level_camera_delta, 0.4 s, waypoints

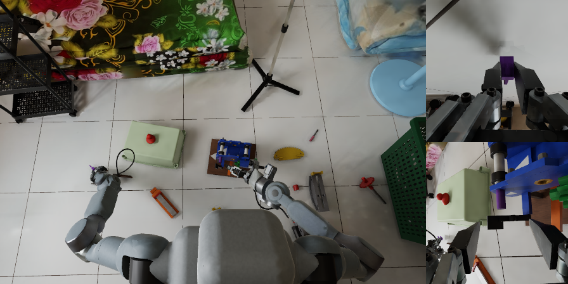R 84 1305 319, -59 63 51, 69 72 -8, 55. L -632 1488 350, -56 71 42, -61 -1 -79, 13. Camera 1515, 0 95 32, 100 0 0

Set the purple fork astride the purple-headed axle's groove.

R590513450518503468532 L551414510495497487487
